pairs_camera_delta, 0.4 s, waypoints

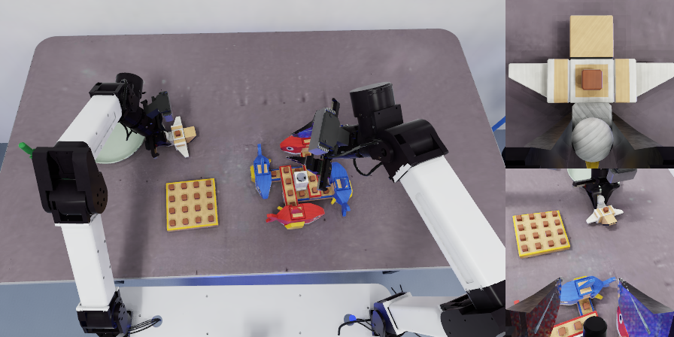R 83 -43 682, -72 2 69, 21 -94 25, 46. L -239 -82 957, 34 29 89, 26 88 -39, 28. Camera 866, 1 -41 -91

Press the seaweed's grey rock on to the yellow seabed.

R: position x=+0 y=+0 z=+0 | L: grip=+16
